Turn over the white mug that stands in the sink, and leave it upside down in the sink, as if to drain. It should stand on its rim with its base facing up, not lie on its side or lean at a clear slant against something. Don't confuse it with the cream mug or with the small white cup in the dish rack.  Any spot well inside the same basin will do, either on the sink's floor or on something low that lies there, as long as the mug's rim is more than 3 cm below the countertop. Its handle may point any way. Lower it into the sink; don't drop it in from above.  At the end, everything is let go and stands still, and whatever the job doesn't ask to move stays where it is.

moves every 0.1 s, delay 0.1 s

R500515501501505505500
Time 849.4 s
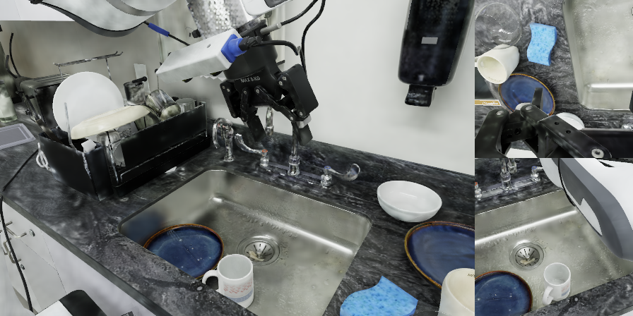C528 R516553357536593499438525575088e399483284

R500530503502511509500
R501531503502511510500
R502538504502513512500
R503541504503516513500
R504531504503513510500
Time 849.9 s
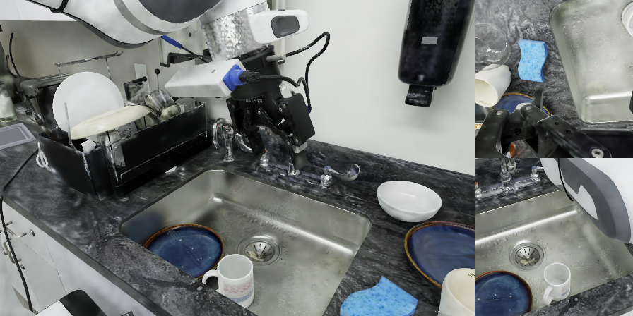C528 R515564357524597497446516582088e404480288

R506533506503515511500
R506535507504517512500
R507526507503513510500
R507529508503514511500
R507533509504516512500
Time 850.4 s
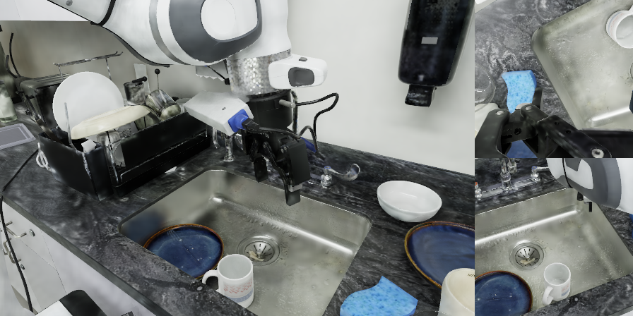C528 R514577358509600496459507591088e414477295

R506538510504519514500
R506542509504521516500
R506542510504521516500
R507541510503521516500
R507540511503521516500
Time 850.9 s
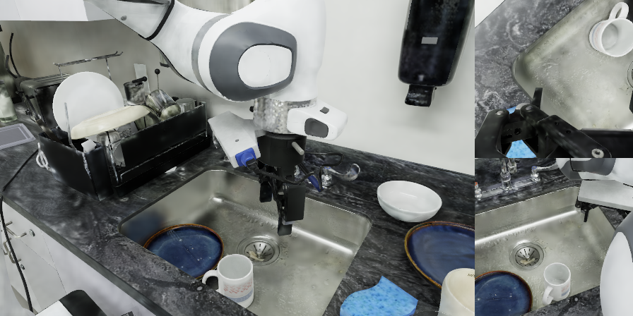C528 R512593360489599502481496598088e427476303

R506539511503521516500
R505537511503521516500
R505536511503521517500
R504535511503521517500
R503533511503521517500
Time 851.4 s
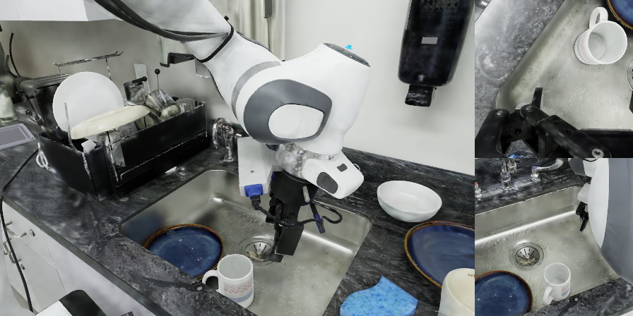C528 R512607364470595512508490599088e441478312

R500531510503521518500
R499529510503521519500
R498527511503520519500
R498526511503520519500
R498524512503520519500
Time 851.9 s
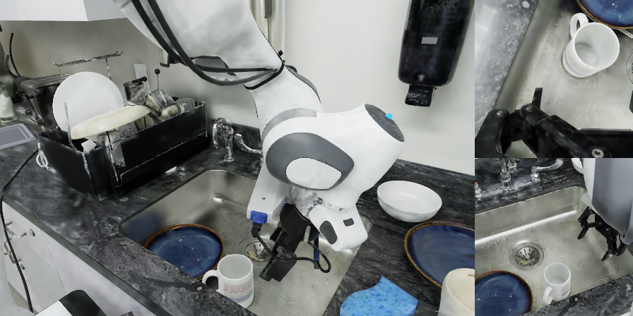C528 R510620366456586526535490593088e454483319

R498523512503520519500
R497521512503521519500
R497520512503521519500
R497518512503520518500
R497515511503518517500
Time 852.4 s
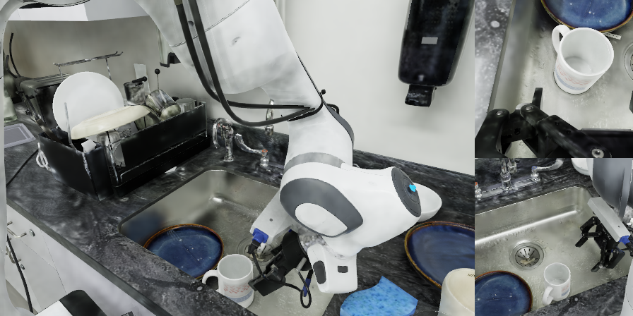C528 R507630370447574541558496581088e465489324

R498511510503515514500
R499507510502510510500
R499503510502506506500
R498501511501503504500
R497500512501502503500
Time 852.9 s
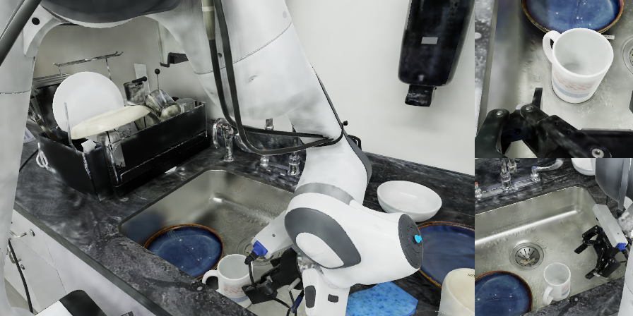C528 R505635371445568549567501574088e471493325

R497501511501502503500
R498502510
R500501508
R501500506
R503499505
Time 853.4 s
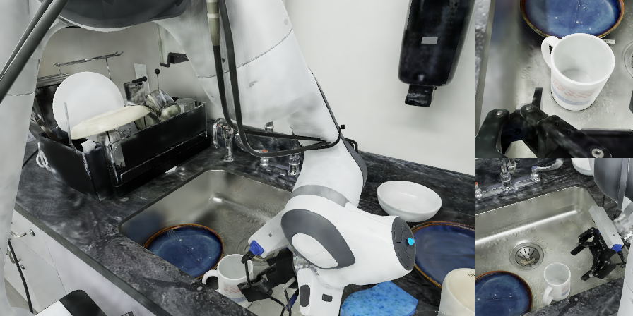C528 R503636373444566549567502574088e472494326

R503498505
R503498505
R503498505
R503498504
R502499503
hold
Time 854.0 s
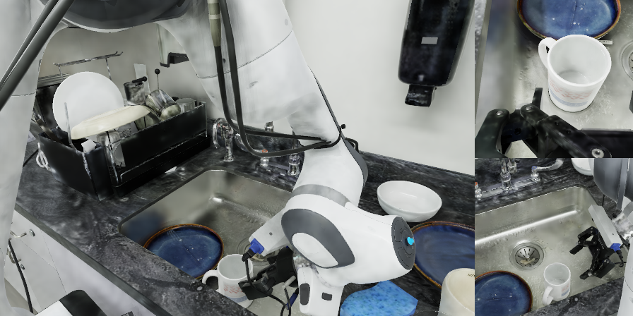C528 R504635374444566550568502573088e472494326

hold
hold
hold
hold
hold
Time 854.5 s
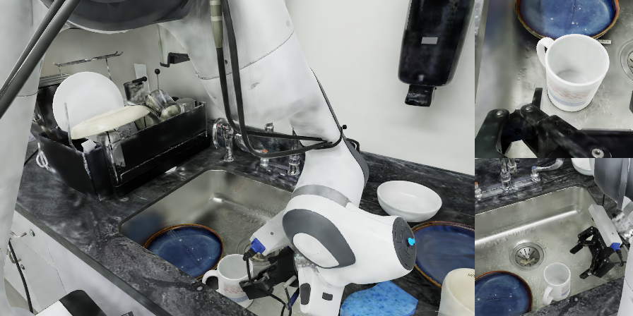C528 R504635375444566550569503573088e473494327

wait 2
R492507506500498500500
R484515512500497501500
R479522516499497501500
R477527517499497501500
R479527515
R482525513499498497500
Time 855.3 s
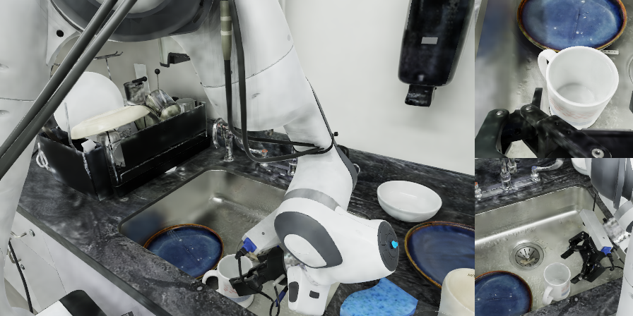C528 R497640380440563550567506574088e474497329

R485522511499499496500
R486520509499499496500
R488517506499499496500
R489515504499499495500
R493512501498499495500
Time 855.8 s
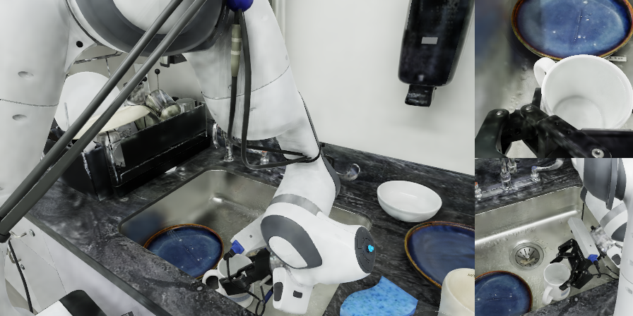C528 R492645386440562550567506574088e476499332

R496509498498498495500
R498507496498498495500
R498506495499499496500
R499506495499499496460
R499506495499499496460
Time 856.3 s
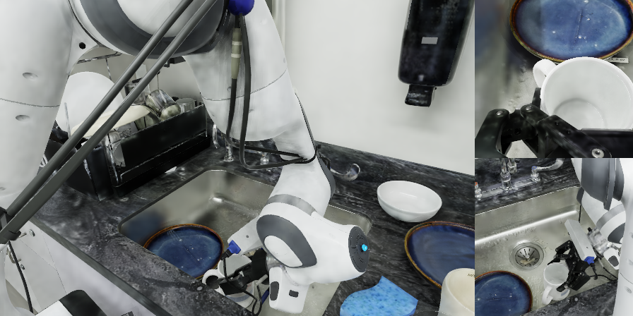C528 R491646386440563549567505574086e476500333

R498505496499499496460
R498504496499499497460
R498504496499499497460
R498504496499499497460
R498504496499499497490
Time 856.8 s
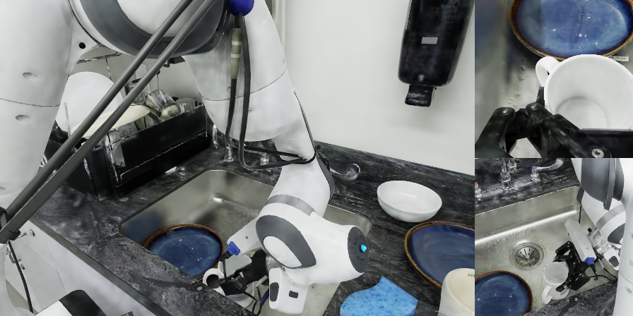C528 R491646386440563549567505574081e476500333

R498504496499499497490
R499504496499499497490
R499504496
R499494496498499497490
R500483496497499497490
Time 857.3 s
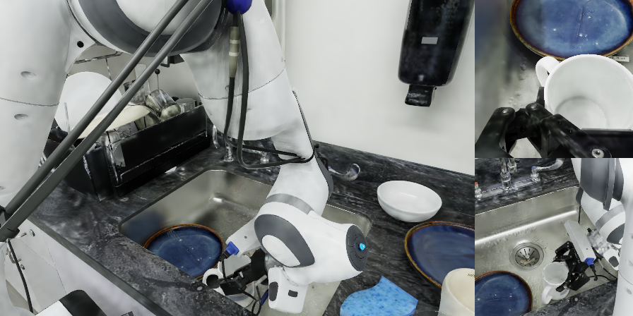C528 R491646386441564549566504575081e474498333

R501477497491498493490
R501472499484498490490
R500470502480497487490
R499471504478497486490
R498474504477497485490
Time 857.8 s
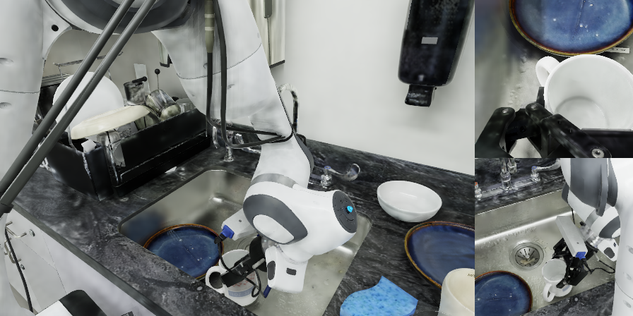C528 R492643387448578535565509576081e466494335

R499479501476497485490
R501483499477498485490
R503486498477498485490
R504489498477498485490
R505491498477498485490
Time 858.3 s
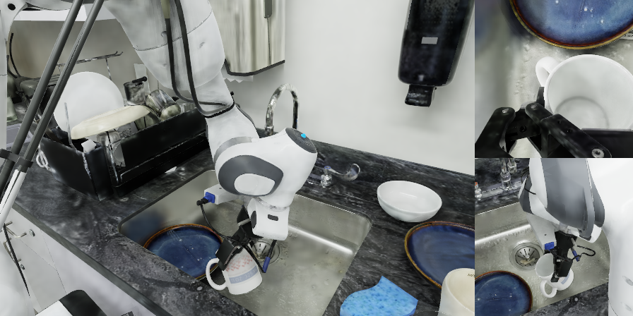C528 R492640389464593506563520575081e455489337

R507492500477499485490
R509494502477499484490
R512496502477499484490
R512499502477498484490
R513502500475498485490
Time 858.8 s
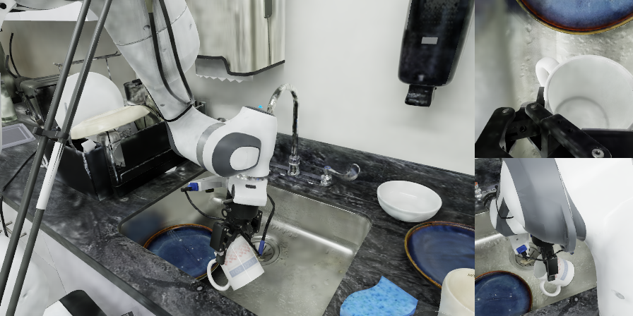C528 R492640390483596480565526572081e449490343

R514504499474498485490
R516506499474499484490
R518507499474499484490
R519508499473498483490
R520508499473498483490
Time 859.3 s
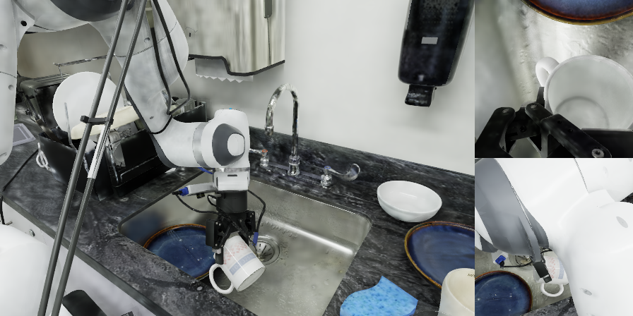C528 R492644390500588453567535565081e446497355

R521510500474498483490
R521511501476498484490
R521509500480498486490
R520506500485499489490
R518502499490500492490
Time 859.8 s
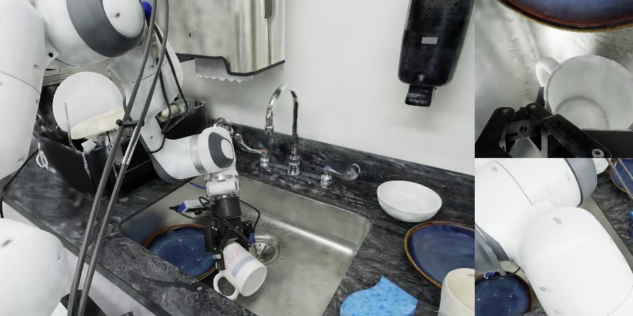C528 R494651391514575435570539559081e443509368

R517499498492500494490
R516496497493500495490
R514495497494500495490
R512496497494500495490
R512494496495500496490
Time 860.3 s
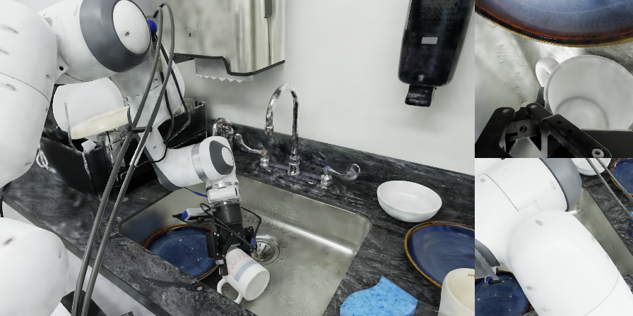C528 R495655391515572433571539558081e443514372

R511493496495500496490
R511493496495500496490
R511493496495500496490
R511493496495500497490
R511492496496500497490
R509492497496500497490
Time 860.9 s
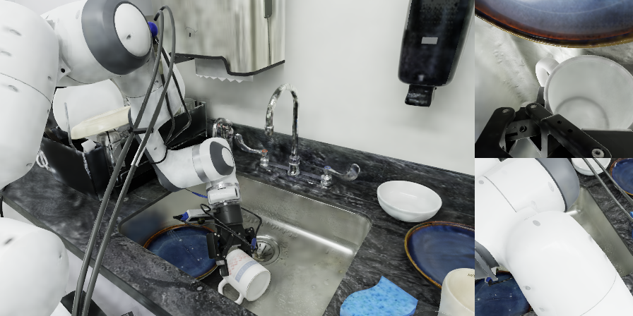C528 R496655391516571431572539557081e443515372

R507493498497500498490
R503494500
R501497500
hold
hold
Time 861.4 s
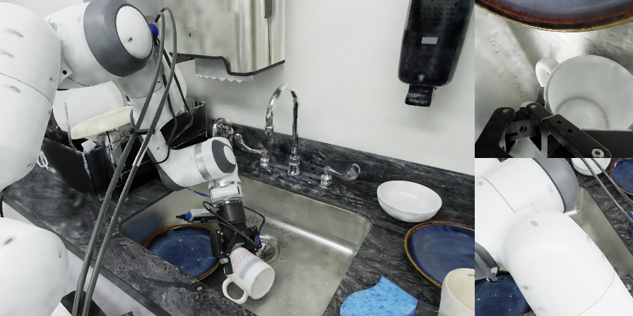C528 R498653391518568429573539556081e443516373

hold
R499503499
R499506499
R499509499
R499510500
R499510502
R499510503
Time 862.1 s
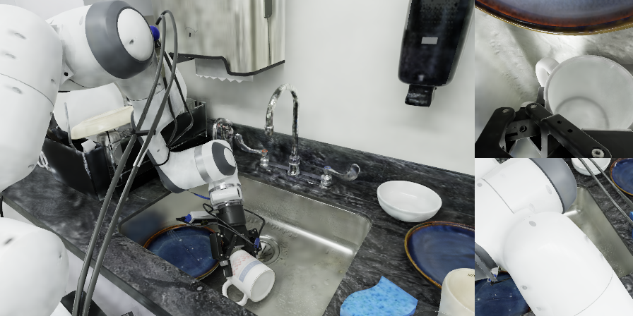C528 R498655389518567428573540556081e443517373

R499508504
R499507504
R499505504502500500514
R499503504502500500506
R501496505504500500506
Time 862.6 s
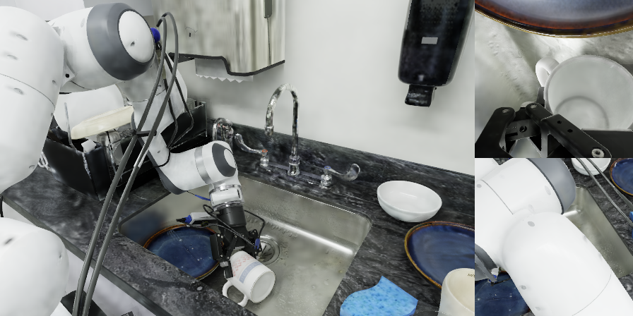C528 R498655390518567428573540556085e443517373

R503489506506501500500
R504484504513503500500
R505481502520505501500
R504482497525506504500
R501483492528507506500
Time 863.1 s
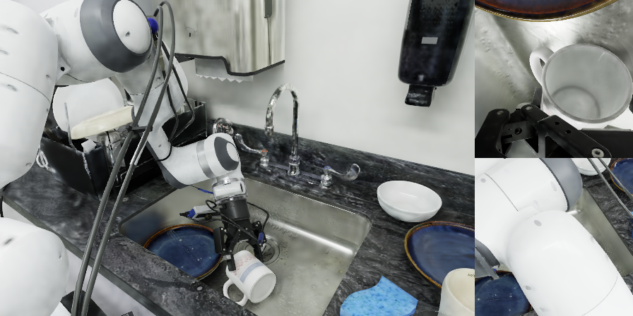C528 R502651393518575436575531558087e444512369

R499485489529507509500
R497486487529507512500
R496487487528506514500
R495487487528506516500
R496488489527505517500
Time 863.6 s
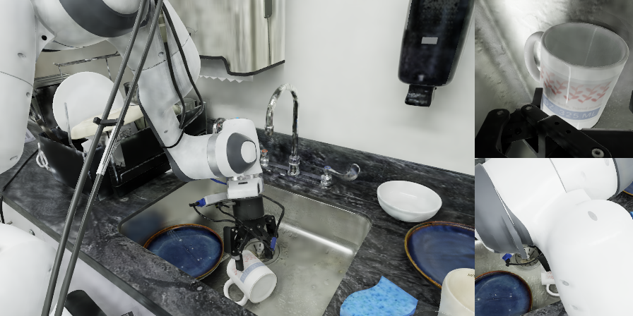C528 R506647389504592461578522559087e450499356

R498488489526505517500
R501489490524505517500
R503490491523505518500
R505492493522505518500
R505494493520506519500
